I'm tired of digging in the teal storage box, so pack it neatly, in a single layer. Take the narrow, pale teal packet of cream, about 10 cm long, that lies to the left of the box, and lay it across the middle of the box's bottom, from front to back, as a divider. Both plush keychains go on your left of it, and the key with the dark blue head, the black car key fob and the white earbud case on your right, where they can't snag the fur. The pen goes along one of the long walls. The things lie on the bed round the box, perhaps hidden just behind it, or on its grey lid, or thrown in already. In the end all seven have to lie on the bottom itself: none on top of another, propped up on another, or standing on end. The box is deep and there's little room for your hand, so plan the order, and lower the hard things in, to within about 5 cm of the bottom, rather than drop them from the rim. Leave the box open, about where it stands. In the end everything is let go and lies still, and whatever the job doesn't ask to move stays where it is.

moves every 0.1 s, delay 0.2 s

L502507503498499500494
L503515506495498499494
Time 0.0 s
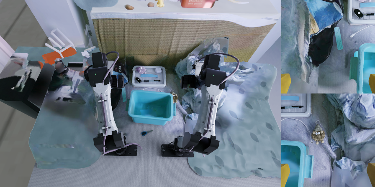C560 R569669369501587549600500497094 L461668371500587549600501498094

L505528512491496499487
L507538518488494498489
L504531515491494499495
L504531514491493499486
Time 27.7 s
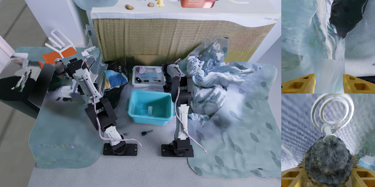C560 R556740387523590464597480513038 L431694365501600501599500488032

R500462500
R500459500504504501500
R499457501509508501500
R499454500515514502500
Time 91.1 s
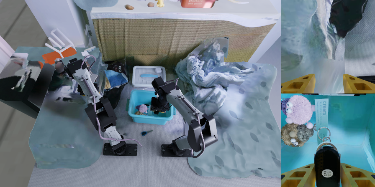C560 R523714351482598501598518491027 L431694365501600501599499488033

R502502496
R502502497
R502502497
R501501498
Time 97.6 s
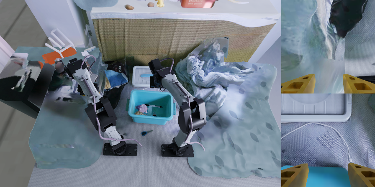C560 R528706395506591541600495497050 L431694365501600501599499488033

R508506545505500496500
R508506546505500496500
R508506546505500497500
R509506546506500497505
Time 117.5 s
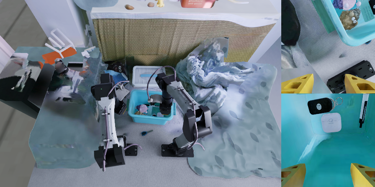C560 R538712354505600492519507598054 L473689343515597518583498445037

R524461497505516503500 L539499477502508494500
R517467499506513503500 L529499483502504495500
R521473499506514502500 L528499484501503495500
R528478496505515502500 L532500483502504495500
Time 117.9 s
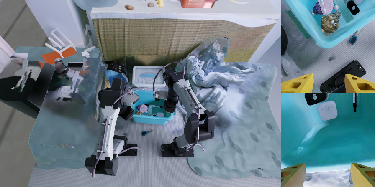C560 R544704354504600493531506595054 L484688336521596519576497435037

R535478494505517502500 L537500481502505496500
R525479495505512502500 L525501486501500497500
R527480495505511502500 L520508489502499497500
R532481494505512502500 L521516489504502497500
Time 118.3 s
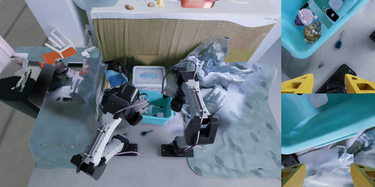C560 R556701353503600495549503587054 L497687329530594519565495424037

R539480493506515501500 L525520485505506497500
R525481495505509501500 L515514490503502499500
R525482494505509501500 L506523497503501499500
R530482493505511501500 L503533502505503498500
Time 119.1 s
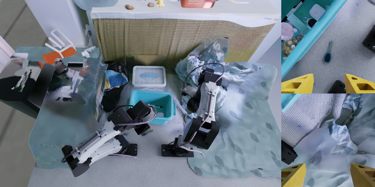C560 R577697350503600498571499570054 L505702325538590522555497416037

R499490500 L500541498505512498500
R498490500 L500531497503511499500
R498490500502500502500 L501525498503509499500
R498490500502500502500 L502522499503508498500
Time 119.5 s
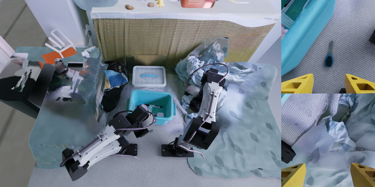C560 R579697350503600498572499569054 L506713325541588523547501412037

R499492501503500502500 L501522499502507498500
R498495501 L501519499502507498500
R498497500 L501515499502506498500
R498498500 L501513498502505498500
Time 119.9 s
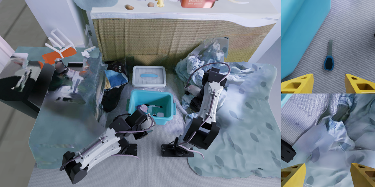C560 R579694349502600500572499569054 L506721325544587522541503409037

L502511499501505498500
L502510500501504498500
L502510500501504499500
L501510499501504499500
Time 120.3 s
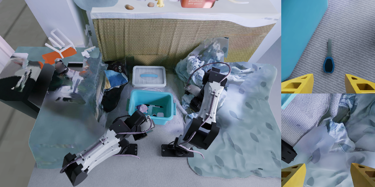C560 R579694350501600500572499570054 L506724325546586522537504407037

L501508499501503499500
L501505499
L502502500
L502502500
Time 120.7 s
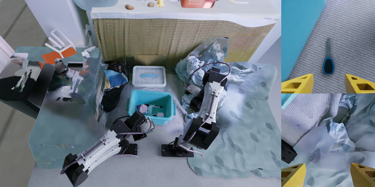C560 R579694350501600500572499570054 L506727325546586521535505406037

L502502500
L502502500
hold
hold
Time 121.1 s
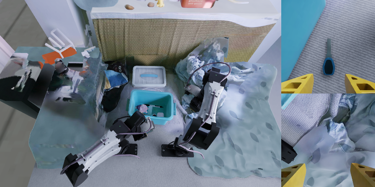C560 R579694350501600501572499570054 L506727325547586521534505406037

hold
hold
hold
L500506501500499499506
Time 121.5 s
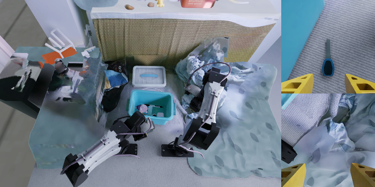C560 R579694349501600501572499570054 L506728325547586521534505406037

L500512501501499499506
L499521501501498500505
L499526502501498500500
L499520501
L498518500
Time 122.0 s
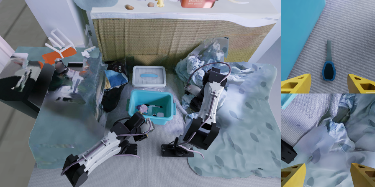C560 R579694349501600501572499570054 L507733326549584523534506406044

L499516501
L498518500
L497516500499497502500
L497511500499497502500
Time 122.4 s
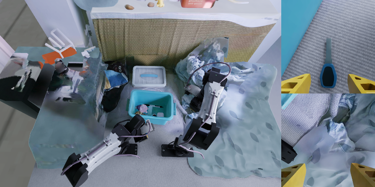C560 R579694349501600501572499570054 L507739326550584524534506406044

L497510500499497502500
L497510501499498502500
L497511500499498502500
L497512499499498502500
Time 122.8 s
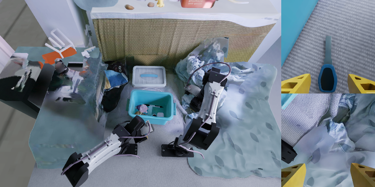C560 R579694349501600501572499570054 L507742326550583524535506407044

L497511499499498502500
L497508499499498503500
L498505500499498503500
L497504500499498502500
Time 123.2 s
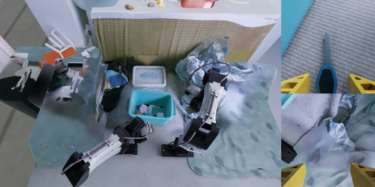C560 R579694349501600501572499570054 L507745326550583524535506407044

L497503499499498502500
L498503499
L498502500
L498502500
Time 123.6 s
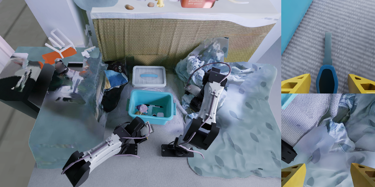C560 R579694349501600501572499570054 L507745326549583525536506407044

L498502500
L499502499
hold
hold
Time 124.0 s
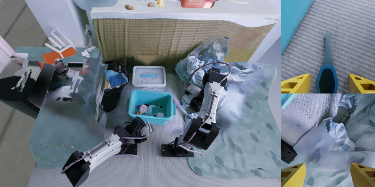C560 R579694349501600501572499570054 L507745326549583525537506407044

hold
hold
hold
hold
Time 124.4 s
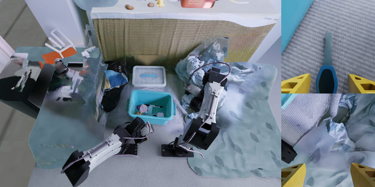C560 R579694349501600501572499570054 L507745326549583525537506407044

L499501500500501501495
L498501500500501501495
L498501500500501501492
L498501501500500502492
L498501501501500502492
L498500502501500502492
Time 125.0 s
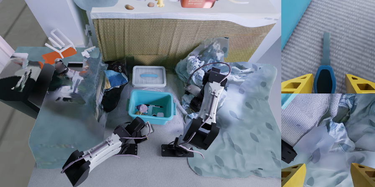C560 R579694349501600501572499570054 L507745325550584523536504407034

L497500503502499501492
L498500502501500501492
L499500501501500501492
L499500501501500501492
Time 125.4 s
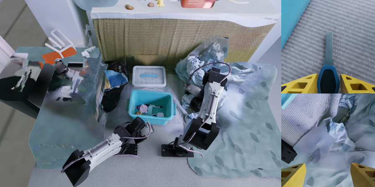C560 R579694349501600501572499570054 L507745325549584523536505407025

L499500501501500500495
L499500501501499500506
hold
hold
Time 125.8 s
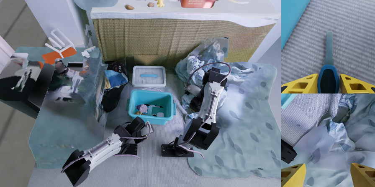C560 R579694349501600501572499570054 L507745326549584523536505407025

hold
hold
hold
hold
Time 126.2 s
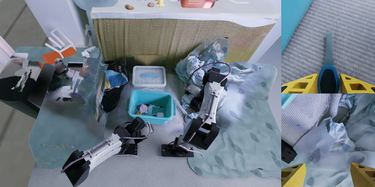C560 R579694349501600501572499570054 L507745326548584525537507407025

L501501498
L501501498
L501501498
L501501498
L501501497
L501501497
L501501498
hold
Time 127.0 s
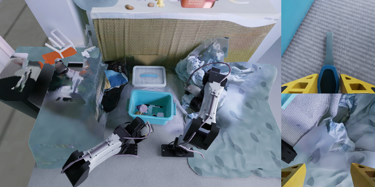C560 R579694349501600501572499570054 L507745326548584526537507407025

hold
L501491499
L503482500
L504466501
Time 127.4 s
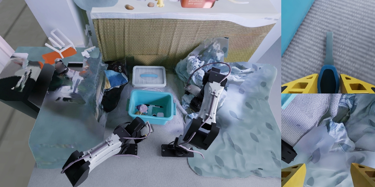C560 R579694349501600501572499570054 L506745326548584526538507408025

L507452504
L512434509504501494500
L514423511506501492500
L513417509506501493500
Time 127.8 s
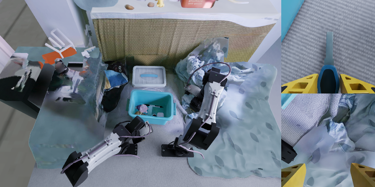C560 R579694349501600501572499570054 L503740324542588520537504407025

L511414507505502494500
L514417516505502494500
L517420524505502494500
L521442533506505496500
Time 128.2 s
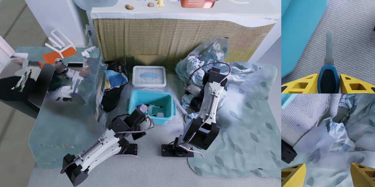C560 R579694349501600501572499570054 L505715325544587522537504407025

L524460538506507496500
L524473540507509497500
L520476531507509496500
L521477532508509495500
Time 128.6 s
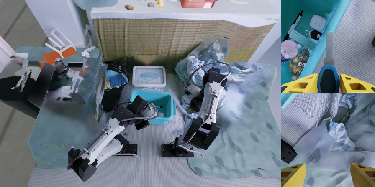C560 R579694349501600501572499570054 L510704335543588521537504407025

L523478537508508495500
L527477544509508495500
L521480534507507496500
L520485534508509497500
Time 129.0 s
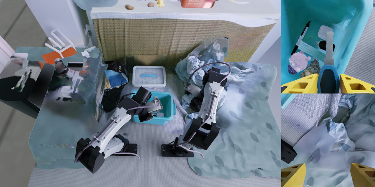C560 R579694349501600501572499570054 L515704345544588519531506405025

L522486539510511496500
L524489542510512497500
L520498535510516499500
L517500529511518499500
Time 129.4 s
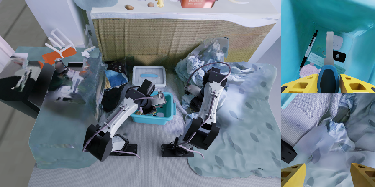C560 R579694349501600501572499570054 L519706354543588518525507403025

L514501525511518499500
L511494519510514497500
L510494516509512497500
L509495515508511497500
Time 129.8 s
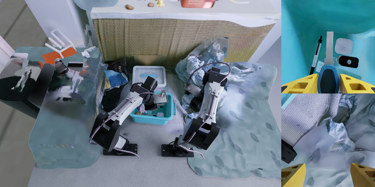C560 R579694349501600501572499570054 L523712360543589515509512401025

L508499514507510498500
L507500513506509498500
L506500511505508498500
L505501510504508499500
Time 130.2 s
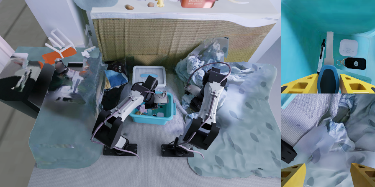C560 R579694349501600501572499570054 L524713362544588516501517401025

L505502510504507499500
L506501511505507498500
L505499510505506498500
L504496508503504498500
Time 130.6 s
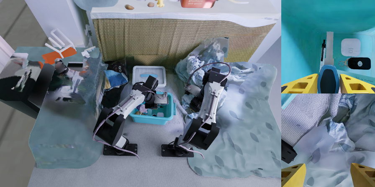C560 R579694349501600501572499570054 L525716364544589515495519402025

L504494508503503497500
L504494508503502497500
L504493508503502497500
L504493508503502497500
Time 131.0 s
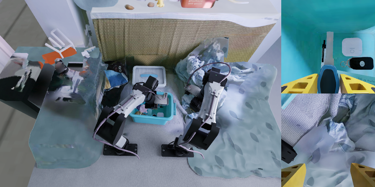C560 R579694349501600501572499570054 L525717364543589514492520402025

L503494506502501497500
L504494505502501498500
L503494504
L503495504
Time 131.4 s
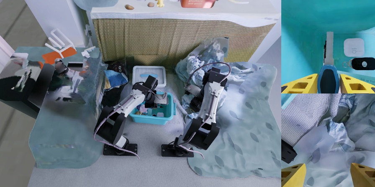C560 R579694349501600501572499570054 L525717365545588515491521403025

L503494504
L502495503
L501497502
hold
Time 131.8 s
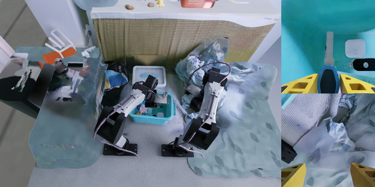C560 R579694349501600501572499570054 L526716366546588515491522403025

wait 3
L500508500500500499500
L500515500
L499531498498500498500
L495547492495500498500
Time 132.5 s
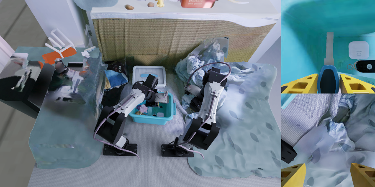C560 R579694349501600501572499570054 L527714368548585519492526404025

L493552489494500500500
L493547487494500501500
L495539489495500501500
L494528489495500501500
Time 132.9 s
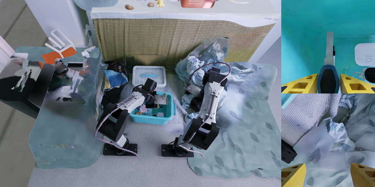C560 R579694349501600501572499570054 L528726369551584519493526404025

L494525489495500502500
L494523490496500502500
L494524490496500502500
L493523490496499502500
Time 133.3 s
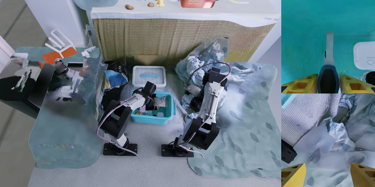C560 R579694349501600501572499570054 L528732369552584518492526404025

L493521490497499502500
L493520490497499502500
L493520490496499503500
L493521490496499503500
